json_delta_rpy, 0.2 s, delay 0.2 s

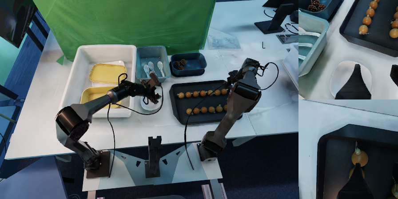R 335 -526 88, 6 -4 -100, -98 -20 -5, 52. L 279 -56 178, 32 -59 -74, -91 -41 -7, 49. Camera -179 15 893, 51 -3 -86, -7 -100 -1

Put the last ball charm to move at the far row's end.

{"left": {"position": {"x": -0.4, "y": -0.3, "z": 0.2}, "grip": 0.50}}
